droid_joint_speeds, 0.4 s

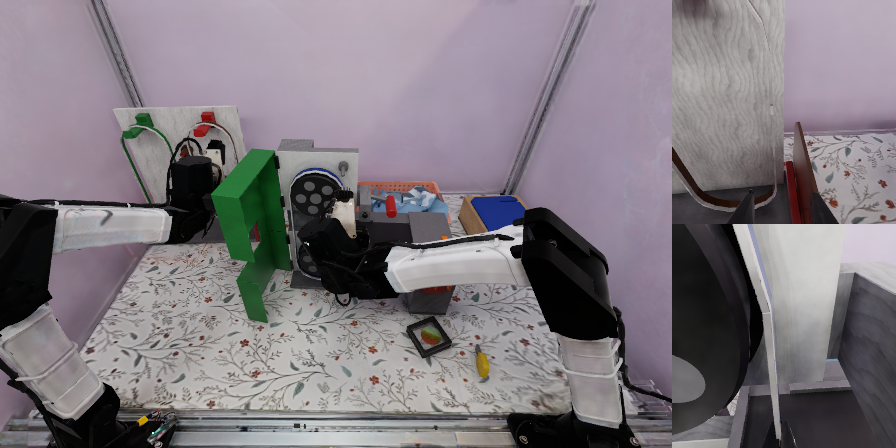R joints 66 120 86 3 64 28, 361 -6 195, 98 -5 -20, -6 -100 -1, 2. L joints -19 97 60 21 -17 -5, 496 268 226, 97 -7 -23, -7 -100 1, 36. Camera -174 6 647, 77 1 -64, 0 -100 -1

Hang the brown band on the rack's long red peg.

[0.00, 0.00, 0.01, -0.04, 0.00, 0.02, 1.00, 0.00, 0.00, 0.00, 0.00, 0.00, 0.00, 0.62]
